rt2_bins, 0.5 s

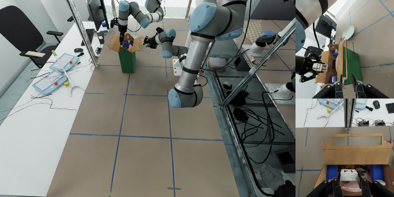R 656 11 299, 21 0 -98, -2 -100 0, 47. L 430 69 319, 60 -51 -61, -70 2 -71, 29. Camera 388 1115 996, 1 -56 -83, -100 -3 1

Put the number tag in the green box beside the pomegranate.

0 133 130 117 128 128 128 238 128 128 128 128 128 128 171
